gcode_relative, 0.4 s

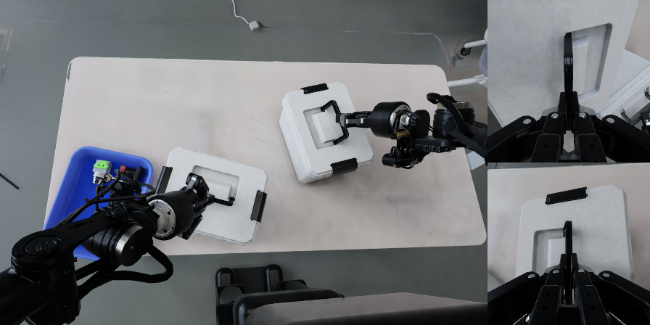R 476 -105 184, 41 39 -82, 26 -92 -31, 8. L 266 215 208, 36 -44 -82, 85 -22 48, 7. Camera 144 194 865, 30 -8 -95, 0 -100 8

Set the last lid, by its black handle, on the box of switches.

T1 G91 G1 X-0.7 Y0.1 Z-0.2 A0.0 B0.0 C0.0 S39.6
T2 G91 G1 X0.8 Y-0.8 Z-5.3 A0.0 B0.0 C0.0 S0.0
